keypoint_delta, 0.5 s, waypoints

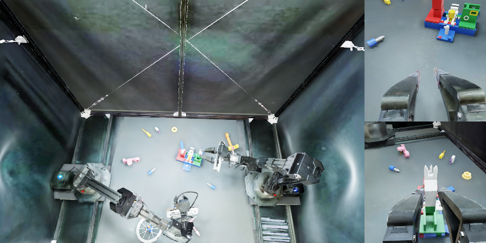R 130 1112 340, -93 24 26, 27 0 96, 16. L 16 1191 142, -13 45 88, 99 6 12, 20. Camera 1269, 2 90 43, 100 -3 0

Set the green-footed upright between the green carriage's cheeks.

R503509500505507514497507483 L500500499503500501494499500
